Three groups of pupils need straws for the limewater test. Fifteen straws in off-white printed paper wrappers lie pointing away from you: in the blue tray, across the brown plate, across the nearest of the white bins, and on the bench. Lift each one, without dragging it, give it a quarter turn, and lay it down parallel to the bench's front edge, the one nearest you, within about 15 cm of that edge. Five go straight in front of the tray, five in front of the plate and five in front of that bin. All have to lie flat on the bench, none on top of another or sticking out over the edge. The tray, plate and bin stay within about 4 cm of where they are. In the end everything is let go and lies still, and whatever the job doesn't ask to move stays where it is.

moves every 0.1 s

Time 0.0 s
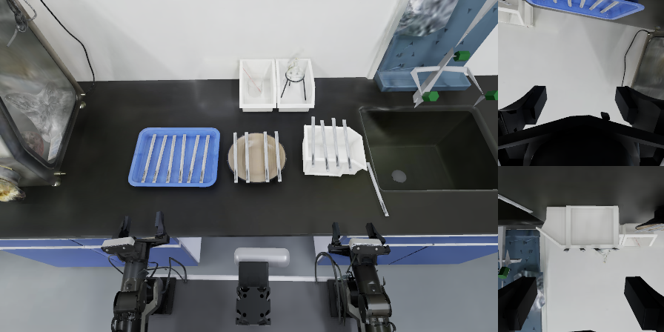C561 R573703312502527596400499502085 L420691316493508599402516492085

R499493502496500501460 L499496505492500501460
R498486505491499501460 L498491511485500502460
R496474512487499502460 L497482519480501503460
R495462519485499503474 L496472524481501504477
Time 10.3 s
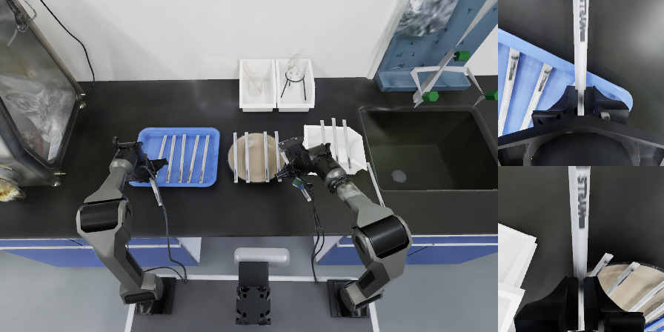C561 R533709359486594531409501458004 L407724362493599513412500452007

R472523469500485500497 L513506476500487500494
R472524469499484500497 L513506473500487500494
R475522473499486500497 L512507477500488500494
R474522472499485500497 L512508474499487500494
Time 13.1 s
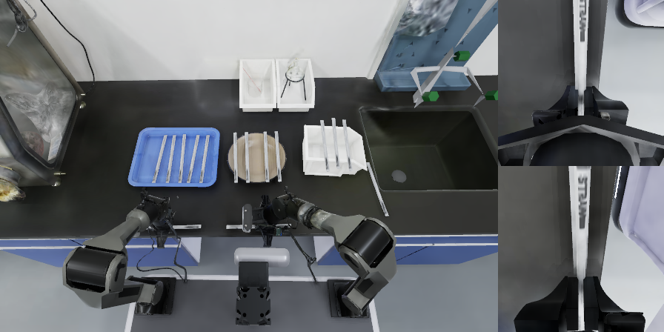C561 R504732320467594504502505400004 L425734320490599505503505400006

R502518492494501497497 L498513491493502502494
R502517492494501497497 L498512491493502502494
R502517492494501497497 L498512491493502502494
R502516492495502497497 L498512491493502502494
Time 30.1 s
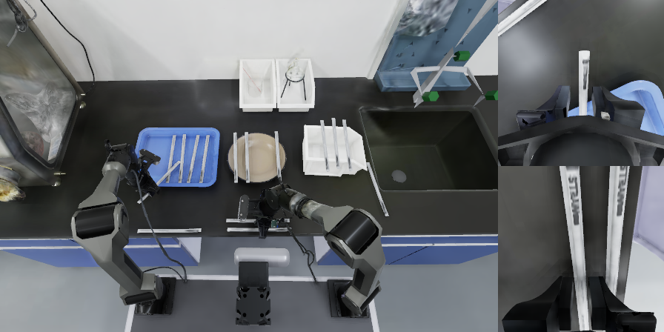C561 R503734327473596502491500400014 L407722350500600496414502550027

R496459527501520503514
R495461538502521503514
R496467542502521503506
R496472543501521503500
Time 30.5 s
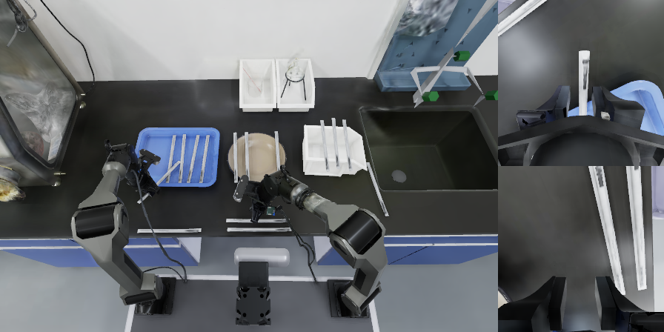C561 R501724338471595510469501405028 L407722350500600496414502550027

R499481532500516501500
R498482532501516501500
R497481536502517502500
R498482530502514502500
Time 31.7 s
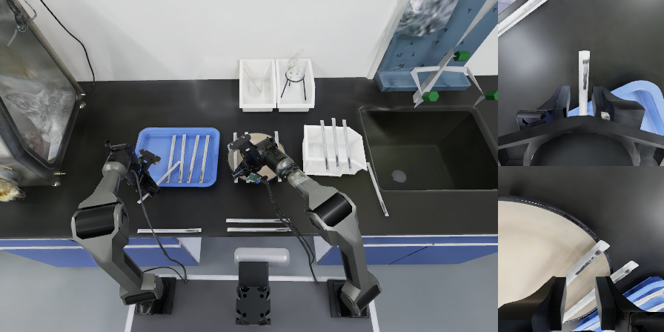C561 R495718369478594526419498441028 L407722350500600496414502550027

R501475532506523504500
R501474530506523504500
R501474528506523504500
R500474525507521504500
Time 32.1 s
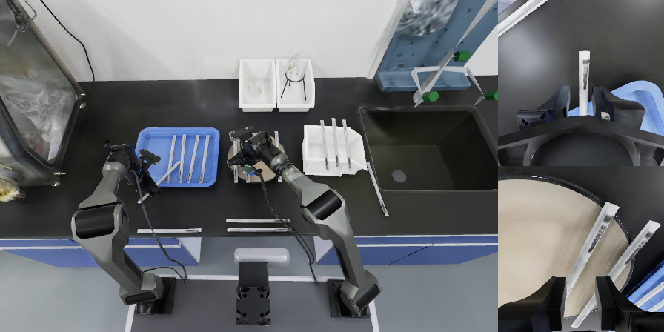C561 R494718376483593531408497460028 L407722350500600496414502550027

R501474518507515503500
R500474515507513503500
R500473515507512502500
R500473515507513502500
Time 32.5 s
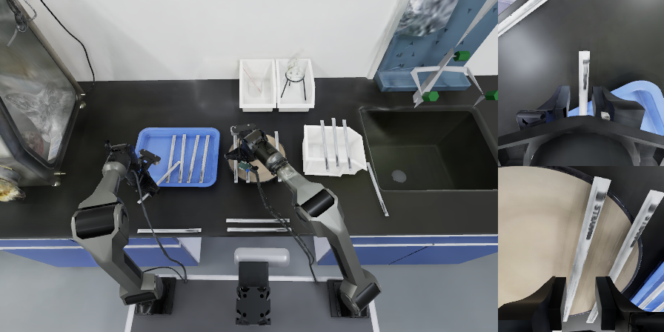C561 R494718381487593534403496476028 L407722350500600496414502550027

R501473513507510502500
R502474512507511502500
R502474513508512502500
R501474514508514503500
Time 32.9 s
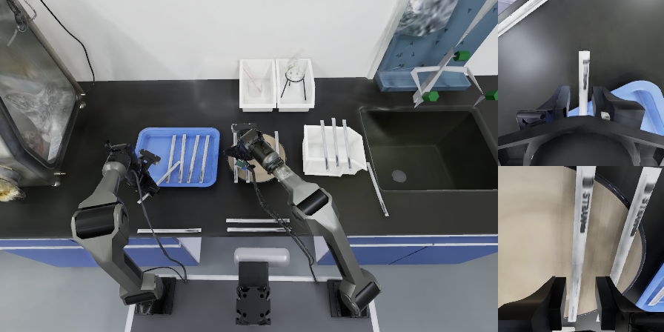C561 R493720383492593536401495490028 L407722350500600496414502550027

R502473511508510502500
R503471509508506501500
R503470507508503501500
R503468507508501501500
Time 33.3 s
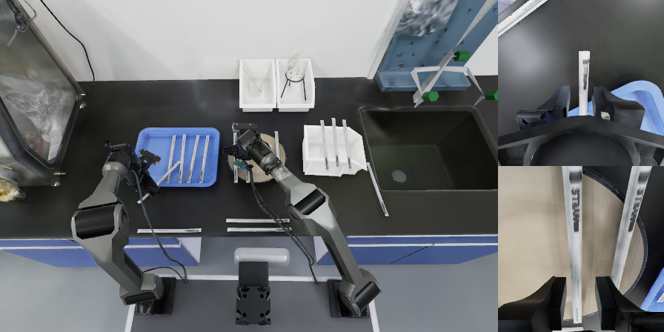C561 R493721384494593537400494497028 L407722350500600496414502550027

R503469507508501501500
R503469507508500501500
R502471506507500501500
R501478504505500501500
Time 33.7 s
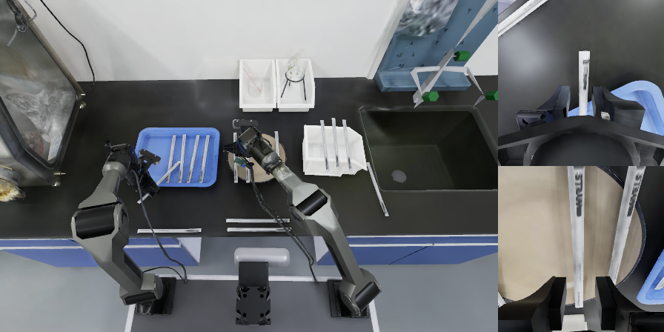C561 R494715385494591541400495497028 L407722350500600496414502550027

R500488503503500501500
R500496501
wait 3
R500514501498500498500 L500505501
R500527502497500496500 L499509502501501500500
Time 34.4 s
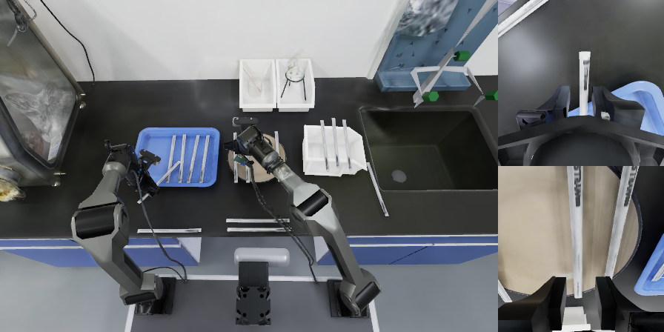C561 R493714386494590543400494497028 L408722349500600495414503550027

R500535502496500495500 L499512502
R500540501495500494500 L498513504503501500500
R500534501496500495500 L498515505503501501500
R501526500497501497500 L498517506503500501500
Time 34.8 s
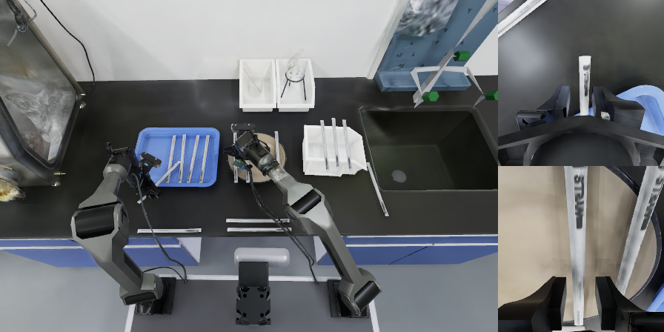C561 R493724387498592539400499497028 L407725349500600497414502552027

R502518499498501498472 L499516505503500500473
R501514500499500499472 L499514505502500500473
R501512500499500499488 L499510504501500500487
R501511499499500499494 L499506504501500500493
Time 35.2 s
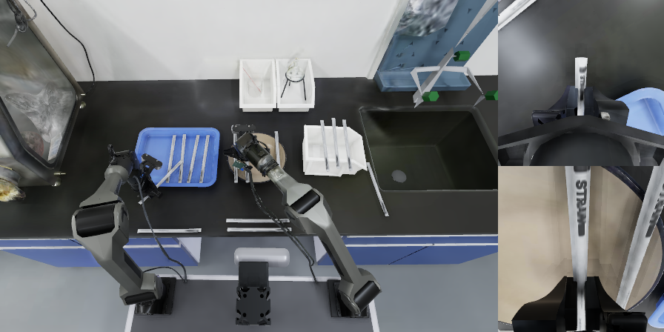C561 R493726387498592539400499497006 L407728349500600498415501552006

R501499499499500499495 L500491503501499500494
R501486498500500499495 L500476503501499500494
R502477498502500501495 L500460504502499500494
R502473498503499501495 L499448503504499501494
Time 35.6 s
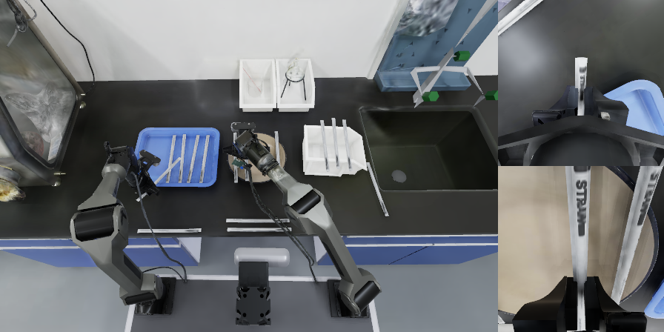C561 R493721387497591541400498498006 L407720350500600499415500552006

R502481498 L500463502503499501494
R502492498 L500481502
R502501498 L499495502
R502504498 L499498503
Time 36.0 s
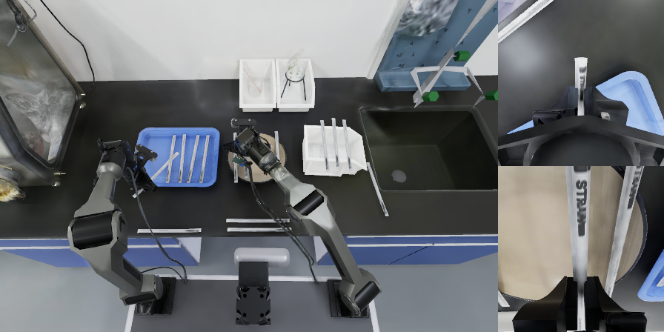C561 R493716387496590543400497498005 L407714349499600500415499552006

R503504498 L499499504
R503504498 L499499504
R502504498 L499499503
L499500503
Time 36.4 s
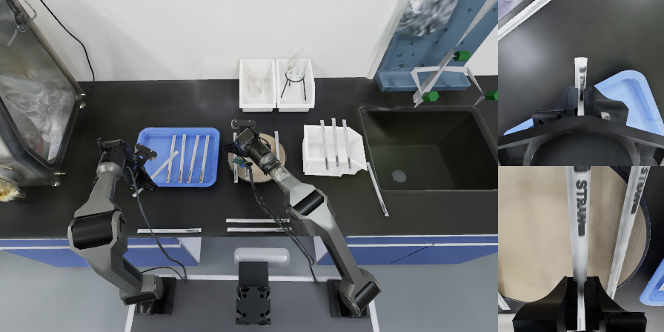C561 R493717387497591542400498497005 L407713350499600501414499551006

L499500502
hold
hold
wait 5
R502500490500492500495 L501502494500506499494
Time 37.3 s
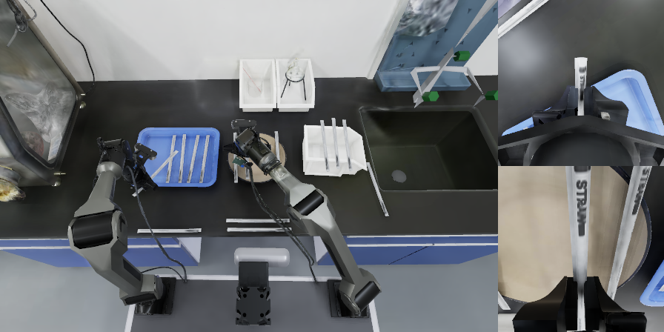C561 R494717386497591542400498497005 L407713350499600501414498551006

R503500481500484499495 L503504488500511499494
R503499471501479500495 L503506485501515498494
R501498465501479502495 L504505485502515498494
R499499470501484503495 L504504490502512498494
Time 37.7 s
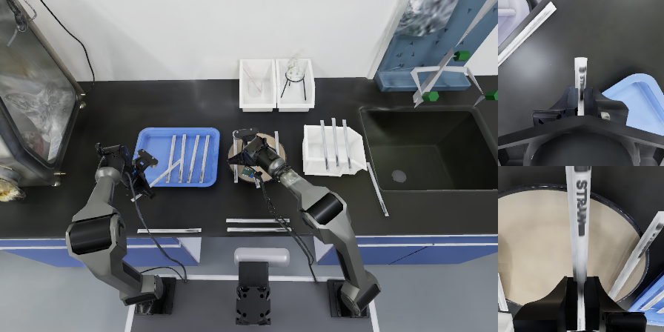C561 R498716375491591540403502475005 L407715345500600500423500563006

R498501469500484503495 L505505490502512498494
R498503465500482502495 L505506489502513498494
R498504468499484502495 L505506490502511498494
R498505467499483502495 L505507489502512498494
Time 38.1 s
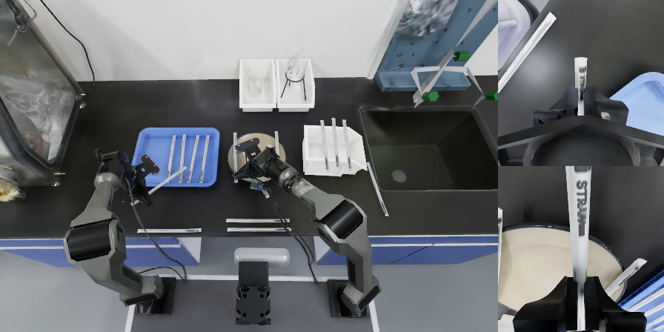C561 R500715364484591538410502457005 L408717341502600500431501573006

R498507464499481502495 L505508488502513498494
R497508472499486502495 L504506491502511498494
R497510472499484502495 L505507490502512498494
R497511469498482502495 L505509488501514497494
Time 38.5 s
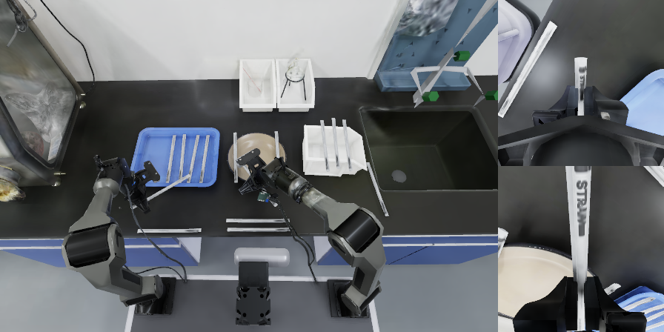C561 R502715355479591535418503442005 L408718338503600501440501580006

R498515466498478502495 L506511486501516497494
R498517466498478502495 L506512485501517497494
R497521470498478502495 L506512485502517497494
R497524473497478501495 L506513485501517497494
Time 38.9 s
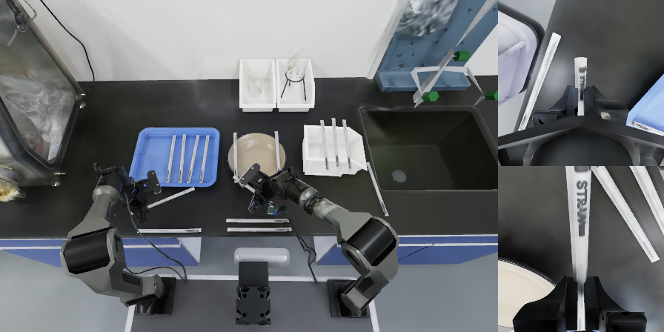C561 R504717342470592526441503419005 L409722333506600501458502591006

R497527478497478501495 L507514486501517497494
R498529483497479501495 L507514486501517497494
R498530488497479501495 L506515486501516497494
R497531491496480501495 L506516486501516497494
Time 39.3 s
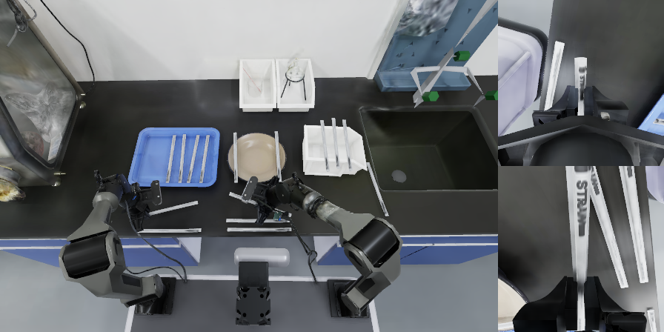C561 R504722336465592518464505407005 L410725329507600501473501596006

R497533494495480500495 L506518488501516496494
R498535494494481499495 L506518490500516496494
R498530495493488499495 L505514493500511497494
R498527494492490500495 L505515495499510497494
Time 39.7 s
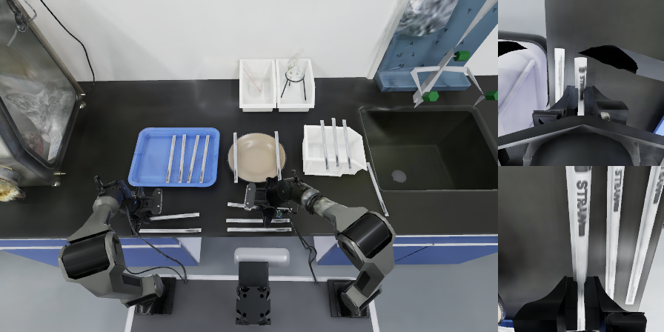C561 R505728335462592510491507401005 L410729326509600502491499600006

R497525494492492500495 L505516495499508497494
R497524494492491500495 L505516495499508497494
R497521495492495500495 L505513495498506497494
R497520495491499501495 L505513496498503497494
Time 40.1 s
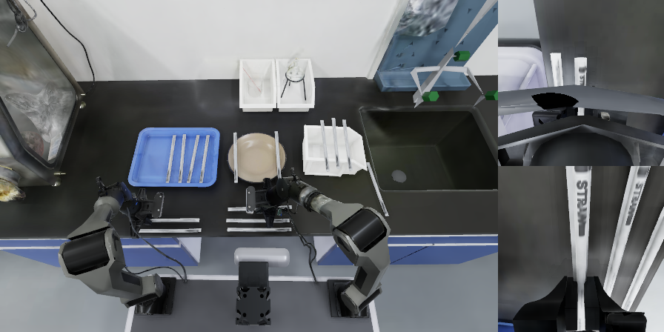C561 R505731336462592507504509400005 L410732326510599501500499600006

R496520494491502501495 L505513496498501497494
R496522494490504501495 L505514496498500497494
R496520494491505501495 L505513495498500497494
R497518494491505501495 L505510495498500498494
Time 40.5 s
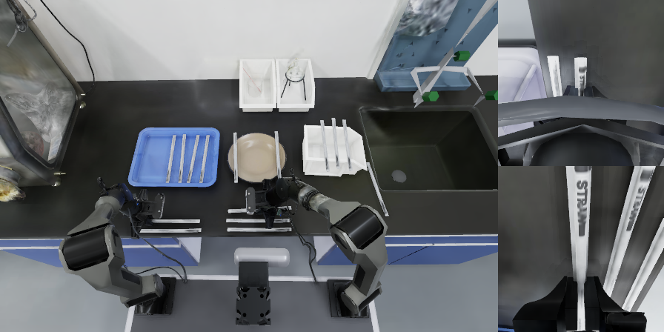C561 R505733335463593505505507400005 L410734326510599502500498600006

R497516494491504501495 L505508495498500498494
R497515494491505501495 L505507494497499498494
R497515494491505501495 L505506494497499498494
R497515495492505501495 L505506494497499497494
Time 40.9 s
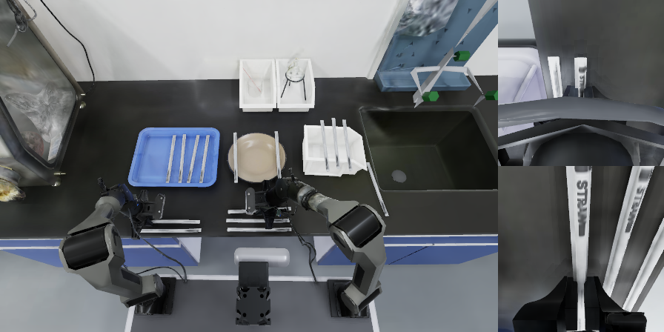C561 R505734335463593504505506400005 L410735326511599501500499600006

R498511496493504501495 L504505495498499498494
R498506498496503501495 L503503497
R499502499 L502502498
hold
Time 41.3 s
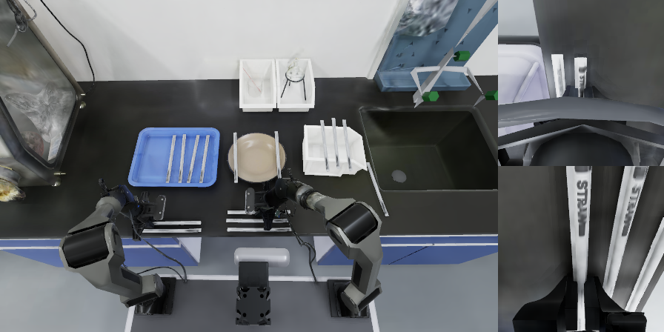C561 R504737334462592501500501400005 L411736324512599500499500600006

hold
hold
hold
R500499500500500500514 L500499500500501500514
R500498500500499500509 L500498500500501500508
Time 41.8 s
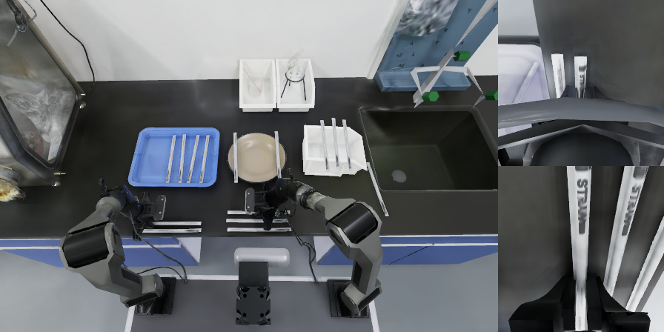C561 R504737334462592501500501400012 L411736324512599500500500600012

R500489501499503500505 L500489501500497500505
R501481501499506500500 L500480501500494500500
R505473509499512500500 L503467513500487499500
R509469519499517499500 L505459524501482499500
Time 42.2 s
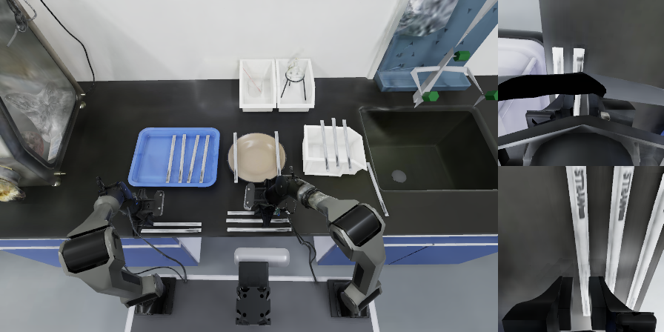C561 R504733335461592502494499400014 L411732326513599500494500600014

R512471526499519499514 L507464533501480499513
R513475528499518499514 L509472537501481499513
R511481523500514499506 L508481532500484500507
R511483523500514499500 L509486534500485499500
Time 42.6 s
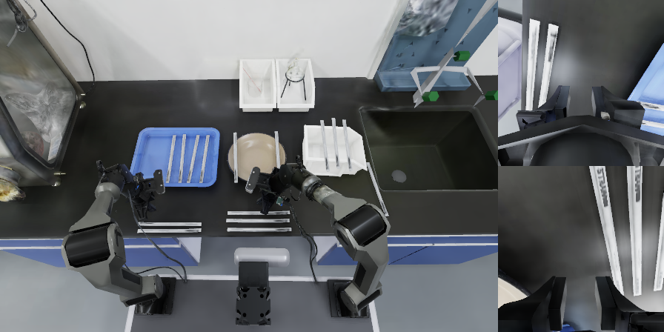C561 R507725344463592508473498404028 L413723337513599505473499596027

R511483525500515499500 L509487537500484499500
R510485524500514499500 L507488534500486500500
R511485527500515499500 L507488536501484500500
R513485530500517498500 L507487539502482500500
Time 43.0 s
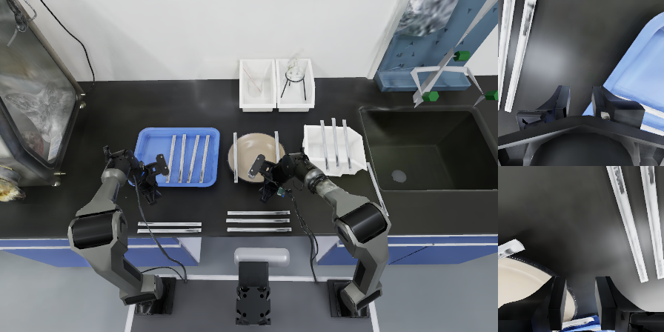C561 R510720352465593513456496410028 L416721350513599506455501589027

R511488524500514498500 L505488530502486500500
R511486526500515498500 L505488531502485500500
R512484530500517499500 L505487534502482500500
R514482534501521499500 L505486539503479500500
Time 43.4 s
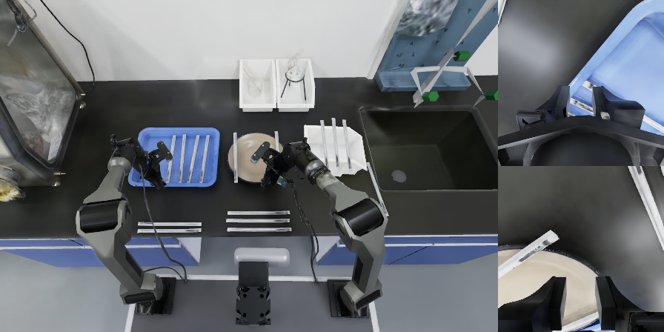C561 R513716361469594517440495420028 L418721361512599507439502579027

R515482535501522499500 L505485539504478501500
R514484533501522498500 L504485537504478501500
R514484531501522498500 L503484535504478501500
R513485529501522498500 L502483533504478500500
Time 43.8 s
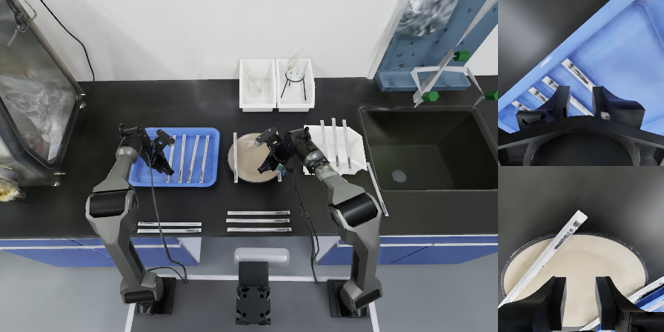C561 R516713370475595521424494435028 L419722371510599509423502564027

R513485529502522499500 L501483531505478500500
R513487528502522499500 L500482529505478501500
R513488527502522498500 L500481528505477501500
R512489525502522498500 L499480526506477501500
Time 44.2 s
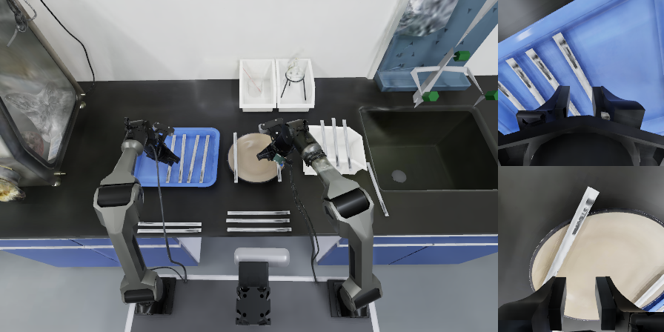C561 R519712379483596523409493458028 L419723381507599510408502540027

R511490522503521498500 L499479524506479501500
R510489517504515498500 L499479519506485502500
R509490515504514498500 L499478517506487502500
R508491514505513498500 L499478515506487502500
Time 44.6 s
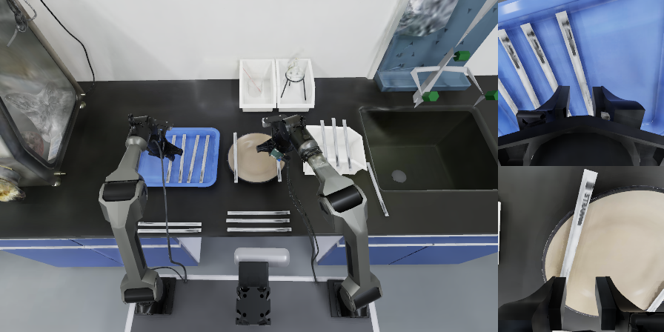C561 R520713383488596524403494476028 L419724385504599511402502522027

R508491514505513498500 L499477516507487502500
R506490512505510498500 L499476513507490502500
R505491510505510498500 L499477513507490502500
R505492509505511498500 L499478513507489502500
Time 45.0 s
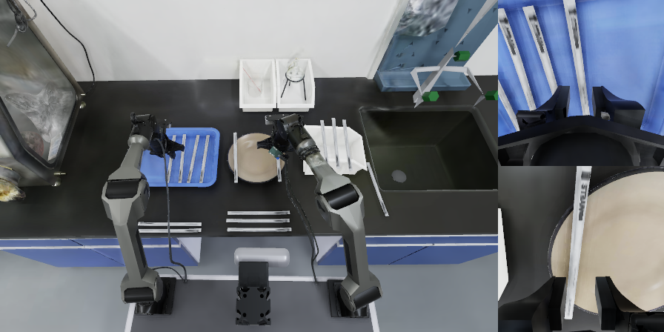C561 R522715385492597524401495489028 L419725388503599511400502509027

R504493508505512498500 L498478514507487502500
R503491507505509498500 L499477512507490502500
R502488506505505498500 L499475510507494502500
R501485506506501497500 L499473508507498502500
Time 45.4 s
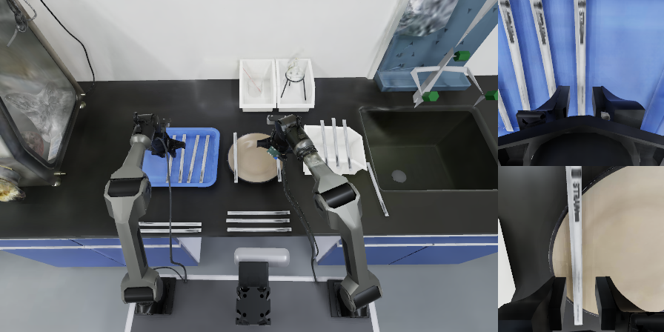C561 R522717385495597523400495500028 L419726389502599511400502499027

R502484506506500497500 L499473508507500503500
R502484505506499497500 L498473507508500503500
R502485505506499498500 L499473507508500503500
R502486504506499498500 L499476506507500502500
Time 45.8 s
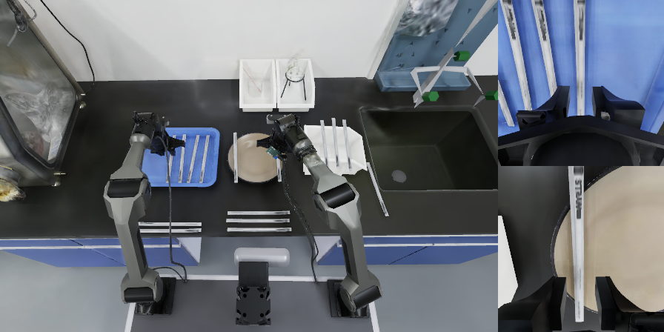C561 R522716386497597525400497499028 L419723390500599513400500499027

R501488504505500499500 L499483505505500501500
R500492503503500500500 L499491504503500501500
R499497502 L499496503
R499499502 L500498502
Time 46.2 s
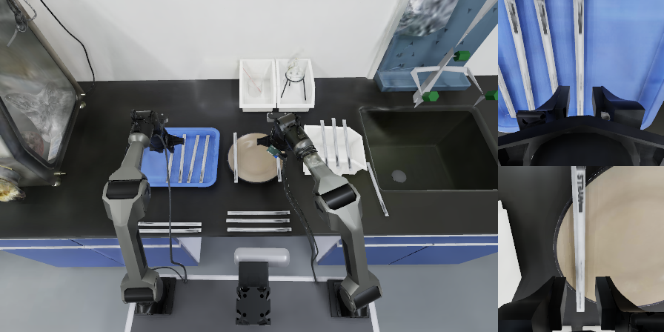C561 R523713386498596527400498499028 L419720391499599516400499499027

R499499502 L500499502
hold
R499509501499500500500 L500511501499500500500
R499518501498500499500 L500522501497500500500
R500525501497500499500 L500530501495500499500
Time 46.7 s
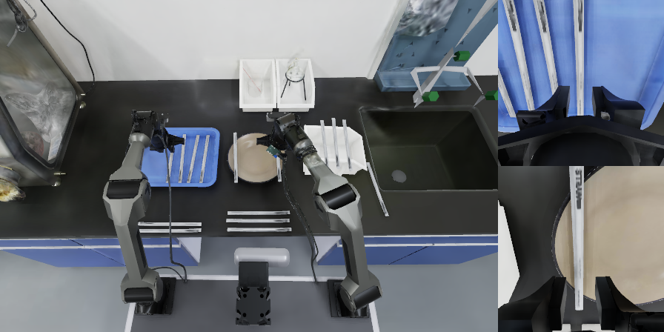C561 R522714387498596528400498499028 L419722391499599516400499499027

R500531499495500498500 L500537499493500499500
R501532498494500498500 L500536499494500500500
R501530497494500498500 L500532500495500500500
R501527497495500498500 L500526500496500500500
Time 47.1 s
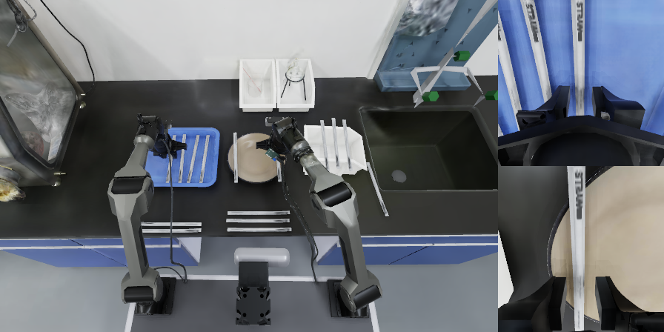C561 R522722387499597525400499499028 L419732391499599510400499499027

R501524497496500499500 L500523499497500499500
R501521497497500499472 L500518499498500500473
R501518497497500499472 L500515499499500500473
R501514497497500499488 L500512497498500499487
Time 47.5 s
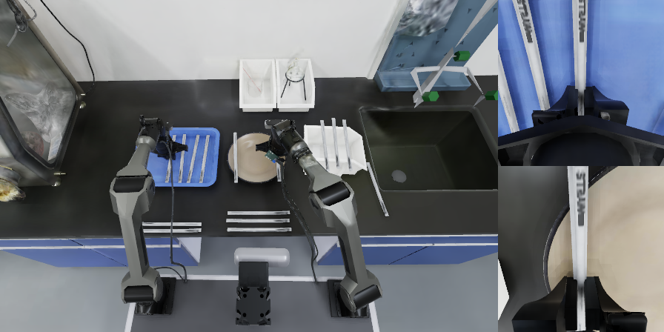C561 R522725388499597524400500499005 L419735392499599511400499499006

R502512496497500499495 L500511495497500499494
R502501496 L501496494498500500494
R502489496498500499500 L500480494500500500495
R502480495500500500496 L500467494502500500495
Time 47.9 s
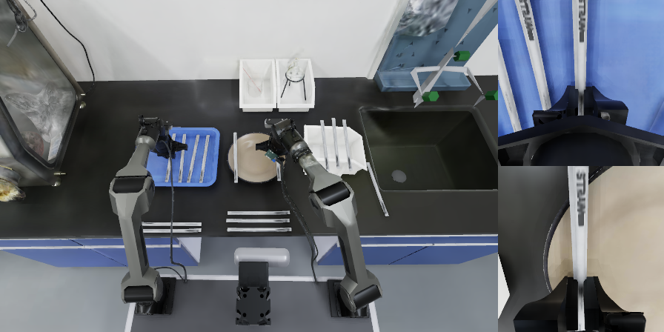C561 R522723388499597525400499499005 L419732392499599513400499499006

R502474495502500501496 L500458494503500500495
R502480495 L500471494
R503490495 L500487495
R503500494 L500499495
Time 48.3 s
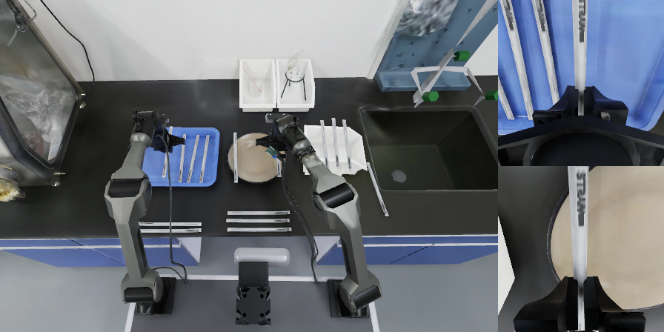C561 R522717388497596529400497499005 L419722392499599516400499499005

R503504494497500499496 L500503495
R503504494497500499496 L500503495
R503504494497500499496 L500503495
R502503495 L500502496
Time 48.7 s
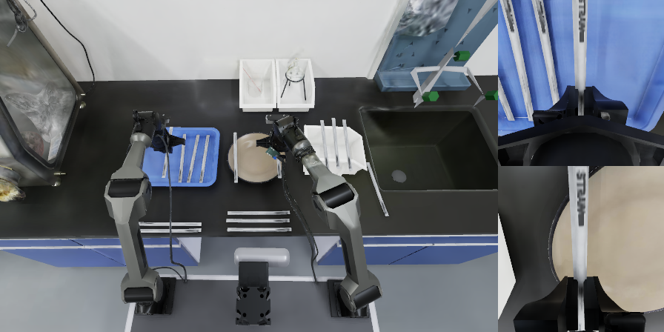C561 R522717388498596528400498499004 L419722392499599516400499499005

R502501497 L500502497
R501500498 L500502498
L499502499
hold
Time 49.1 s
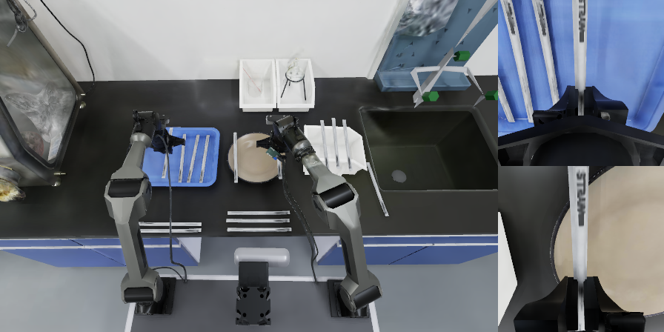C561 R522718387498596526400499499004 L419723391499599515400499499005

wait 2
R500499490499506500496 L501501490500494499495
R501498480499512501496 L502501481499488499495
R501495469499516501496 L502499480500485499495
R501492464501515500496 L503497484502485500495
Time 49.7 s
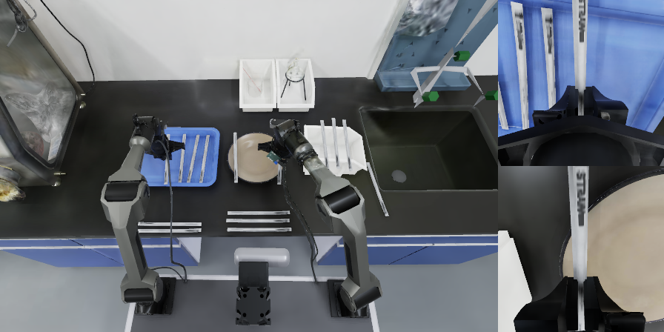C561 R524716379501597523401499512004 L419723384499599511401500487005

R500491468502512500496 L503497488503488500495
R506491469502512500496 L503498488503489500495
R512492469501512500496 L502499488502489500495
R519493468501512499496 L503499488502489500495
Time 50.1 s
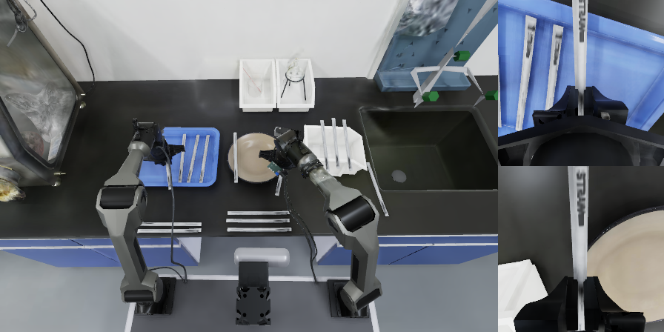C561 R526711366504597523403498525004 L420723378497599511404501473005

R514498480501508499496 L502499493501492500495
R516499481501508499496 L502500493501492500495
R520500478500509499496 L502501490501491500495
R525499473500511498496 L502502487501490500495
